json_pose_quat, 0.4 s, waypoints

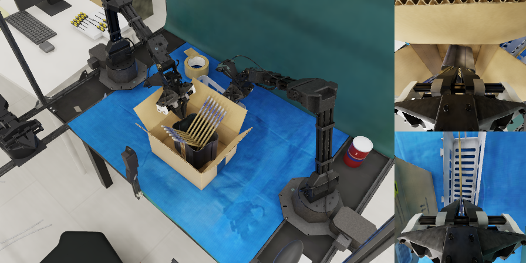R 145 -2 74, -10 37 -93, 99 -6 -13, 4. L -65 50 143, -4 -33 -94, 100 2 -5, 0. Camera -617 -523 1074, 46 41 -79, 67 -74 0
{"right": {"position": [0.145, -0.002, 0.074], "rotation": [0.171, -0.723, -0.663, -0.091], "gripper": 0.004}, "left": {"position": [-0.065, 0.050, 0.143], "rotation": [0.100, 0.688, 0.706, -0.134], "gripper": 0.000}}

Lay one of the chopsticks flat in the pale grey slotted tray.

{"right": {"position": [0.136, -0.006, 0.039], "rotation": [0.180, -0.713, -0.667, -0.114], "gripper": 0.017}, "left": {"position": [-0.064, 0.052, 0.138], "rotation": [0.092, 0.688, 0.708, -0.127]}}
